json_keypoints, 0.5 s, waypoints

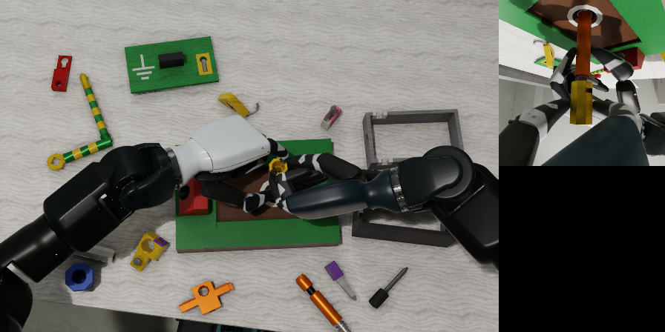R 492 -2 147, 46 75 -48, -87 50 -5, 23, tips -7 71 200, 0 112 197, -12 80 139, -35 88 135, -57 99 133. L 493 -1 84, -33 -62 -71, 85 -53 6, 17, tips -15 90 187, -7 160 172, 5 111 123, 28 117 119, 51 127 115. Camera 196 -3 1006, 33 5 -94, 14 -99 0
{"right": {"points": [437.3, -91.4, 205.0, 510.7, -12.6, 148.0, 473.6, 8.7, 145.6], "thumb": [-6.6, 71.0, 199.6], "index": [0.1, 111.8, 196.7], "middle": [-12.1, 80.1, 138.5], "ring": [-34.9, 88.4, 134.6], "little": [-57.3, 99.3, 133.4]}, "left": {"points": [532.7, 73.4, 168.9, 508.3, -11.0, 85.1, 477.3, 8.3, 82.7], "thumb": [-14.7, 90.2, 186.5], "index": [-6.9, 159.8, 172.4], "middle": [4.9, 111.1, 123.3], "ring": [28.0, 117.3, 118.8], "little": [51.3, 127.2, 115.1]}}

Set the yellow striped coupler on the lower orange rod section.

{"right": {"points": [437.5, -93.2, 191.9, 500.3, -9.2, 132.9, 483.0, 0.7, 131.9], "index": [0.1, 111.7, 196.7]}, "left": {"points": [532.5, 73.2, 168.9, 501.0, -6.8, 84.5, 484.0, 3.7, 83.2], "thumb": [-14.9, 89.6, 186.3], "index": [-6.9, 159.7, 172.4]}}
